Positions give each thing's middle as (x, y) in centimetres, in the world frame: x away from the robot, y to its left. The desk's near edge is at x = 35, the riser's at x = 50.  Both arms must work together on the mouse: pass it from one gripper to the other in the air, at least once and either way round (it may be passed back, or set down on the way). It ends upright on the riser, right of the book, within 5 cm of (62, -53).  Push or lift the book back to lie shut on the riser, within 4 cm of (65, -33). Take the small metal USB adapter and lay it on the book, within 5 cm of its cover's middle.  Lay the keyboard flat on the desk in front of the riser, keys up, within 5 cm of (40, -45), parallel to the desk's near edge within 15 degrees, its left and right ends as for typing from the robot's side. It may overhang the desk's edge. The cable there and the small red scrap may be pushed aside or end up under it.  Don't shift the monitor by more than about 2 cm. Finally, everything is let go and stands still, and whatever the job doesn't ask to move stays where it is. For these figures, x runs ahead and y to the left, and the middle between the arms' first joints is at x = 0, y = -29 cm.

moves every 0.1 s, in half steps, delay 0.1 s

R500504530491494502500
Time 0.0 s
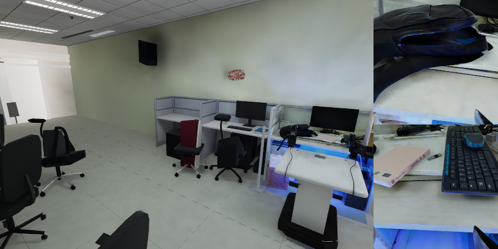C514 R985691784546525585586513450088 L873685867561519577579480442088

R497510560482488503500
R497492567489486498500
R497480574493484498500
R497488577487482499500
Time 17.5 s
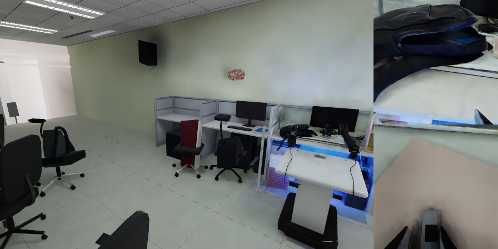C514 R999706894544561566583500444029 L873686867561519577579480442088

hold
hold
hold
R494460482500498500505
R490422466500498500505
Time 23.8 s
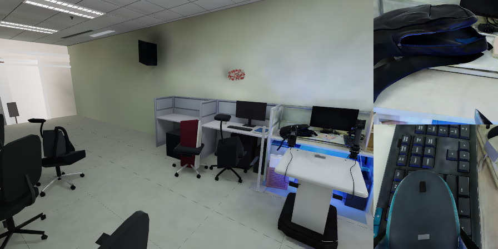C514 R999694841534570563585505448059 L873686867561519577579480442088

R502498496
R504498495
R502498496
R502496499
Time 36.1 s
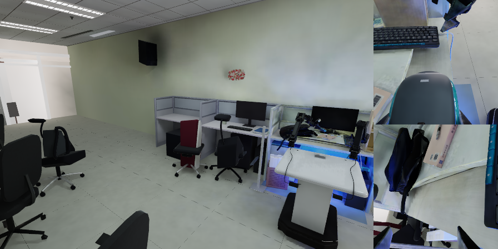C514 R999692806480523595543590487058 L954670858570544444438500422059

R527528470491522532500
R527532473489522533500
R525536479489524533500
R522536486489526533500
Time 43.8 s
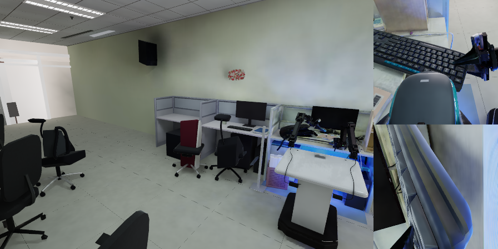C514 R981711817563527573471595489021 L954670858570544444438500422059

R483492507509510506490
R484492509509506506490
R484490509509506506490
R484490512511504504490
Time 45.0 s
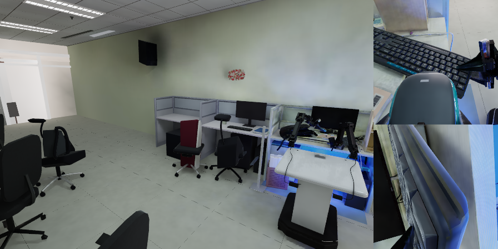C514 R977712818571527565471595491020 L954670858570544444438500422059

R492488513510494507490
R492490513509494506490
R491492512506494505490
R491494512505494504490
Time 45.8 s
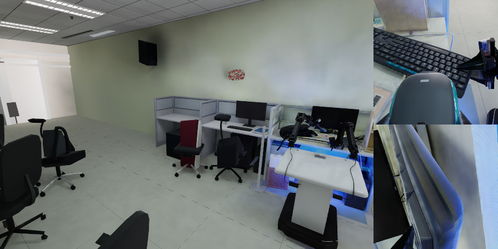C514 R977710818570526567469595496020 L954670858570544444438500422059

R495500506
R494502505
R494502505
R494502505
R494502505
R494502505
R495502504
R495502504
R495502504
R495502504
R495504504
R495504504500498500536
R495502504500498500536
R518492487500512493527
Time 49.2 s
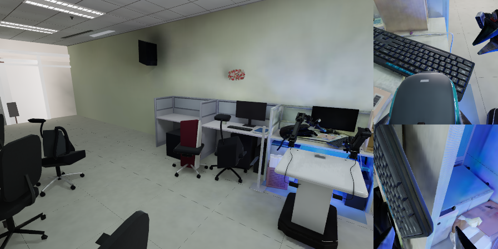C514 R985711792523552582482585451055 L954670858570544444438500422059

R561486525509480488500
R566490539507484490500
R567490540507488490500
R566492543507490490500
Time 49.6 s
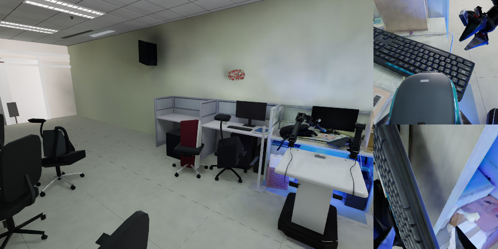C514 R995710798512547588490588454055 L954670858570544444438500422059

R565496544506492491500
R560496541505494494500
R541498525
R534500520501500494506
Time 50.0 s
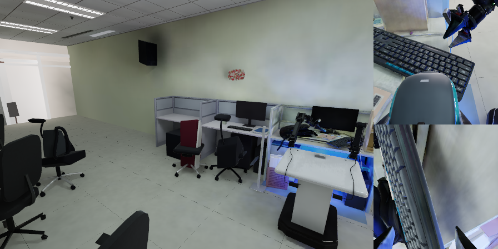C514 R999709805506543590495590458055 L954670858570544444438500422059

R534502520499500496506
R537500520499500496500
R531502515
R526506511499502498500
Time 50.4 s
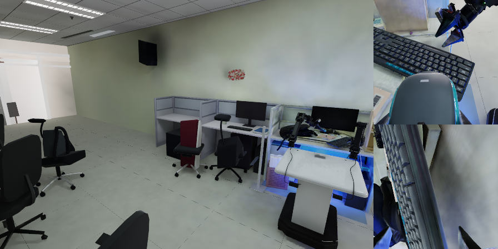C514 R999708809504541591497591459061 L954670858570544444438500422059

R523506508
R523504508
R523502508499504496500
R523504508
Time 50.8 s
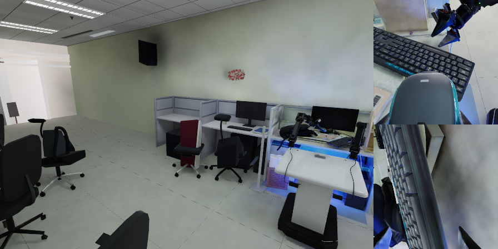C514 R999709811502540591498592460061 L954670858570544444438500422059

R522502506499502498500
R518502504
R512504499496506498500
R509506498496506498500
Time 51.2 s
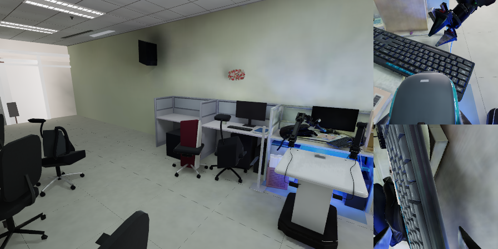C514 R999708812501539592498592461061 L954670858570544444438500422059

R510506497496506498500
R512504499498506497500
R512504499498506497500
R510504497498506497500
R507502500
R504502499
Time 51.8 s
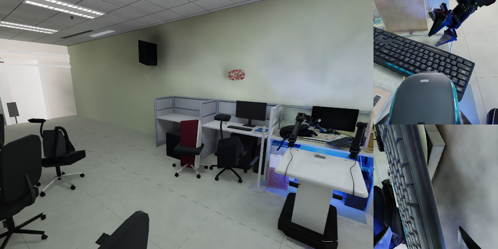C514 R999709812504541591498591460061 L954670858570544444438500422059

hold
hold
hold
R508502521500496500500
R514504542500492500500
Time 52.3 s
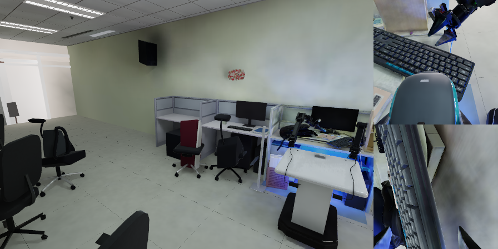C514 R999709813504540591499591460061 L954670858570544444438500422059

R516502553501488502500
R514504552501486502500
R512504551501486502500
R511504552501484502500
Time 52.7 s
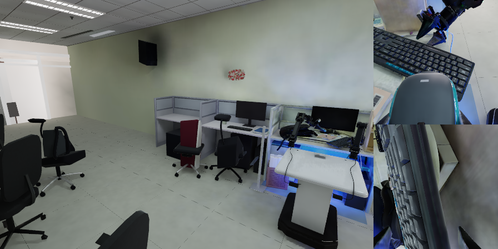C514 R999710824498540592502592460061 L954670858570544444438500422059

R503502530501490502460
R494502509500494503460
R494500502500496503460
R494498502501496502473
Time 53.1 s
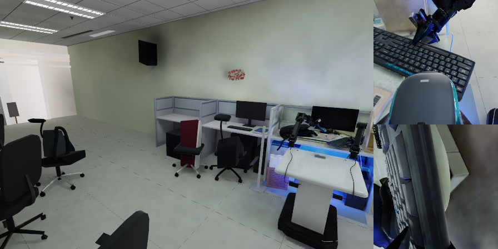C514 R999709828493537593505593463021 L954670858570544444438500422059

R494510499495502504479
R496516498494504505481
R496514498494504505481
R496514498494502505481
R495498496508502507490
R494480495520502507490
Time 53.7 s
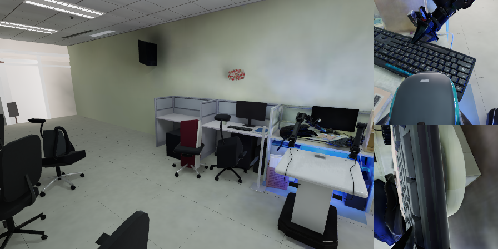C514 R999708828493535593506594465020 L954670858570544444438500422059

R494460495533500508490
R495444494538498507483
R494422492541496505485
R495396494543494501486
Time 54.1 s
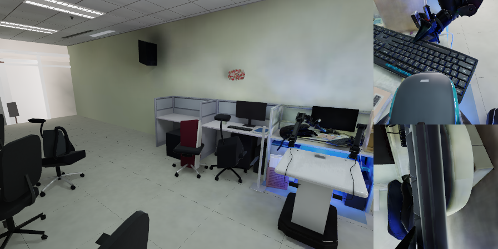C514 R999704827495519598499598481013 L954670858570544444438500422059

R496420495530494497488
R497436500523492488488
R497446500520490483488
R497450500519490481490
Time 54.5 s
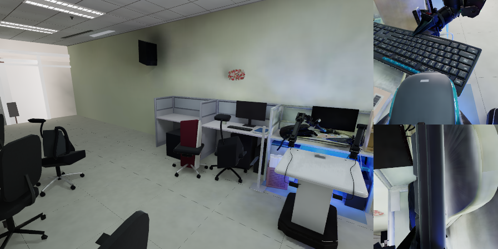C514 R999700827496513599491599487013 L954670858570544444438500422059

R497450500517490480490
R497450500517490480490
R498456501514492482490
R501466502512496486490
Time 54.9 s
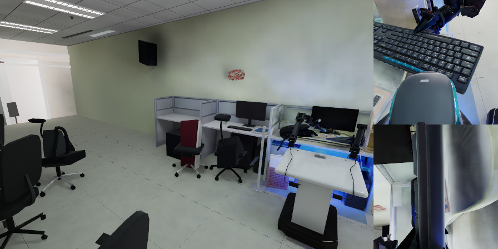C514 R999697826492509599496600491013 L954670858570544444438500422059

R501478502507500490490
R503490500
R503498500
hold
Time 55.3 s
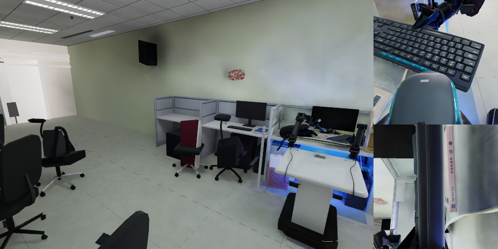C514 R999694827491506599500600494013 L954670858570544444438500422059

hold
R478500491497516500490
R454502482496532498490
R440502479496538498490
R440500479496538495490
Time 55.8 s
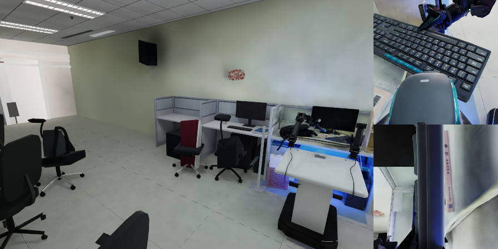C514 R999695824507510599499600490013 L954670858570544444438500422059

R449498478496542495490
R453496477496544495490
R459500481498544497490
R462502486499544498490
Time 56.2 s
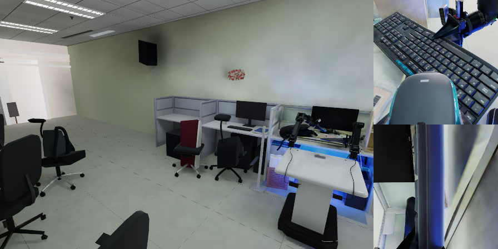C514 R998697820532515594499599485013 L954670858570544444438500422059

R466506488500546500490
R469506488501546502490
R473510487500546503490
R474516485498548504490
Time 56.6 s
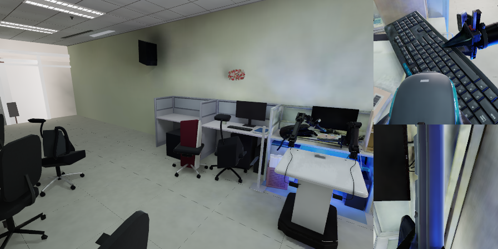C514 R989698819554516583496599483013 L954670858570544444438500422059

R471522484495548504490
R469526481494548505490
R472538479492550503490
R475550476491550502490
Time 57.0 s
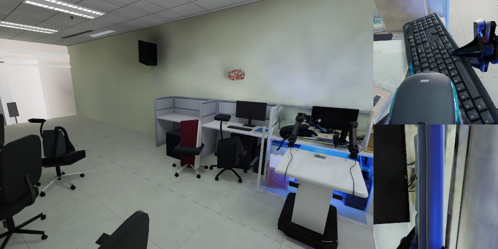C514 R980700820572518567490598485013 L954670858570544444438500422059

R491570477490542500490
R503576478490532497490
R511554474494522495490
R514538472496518491490
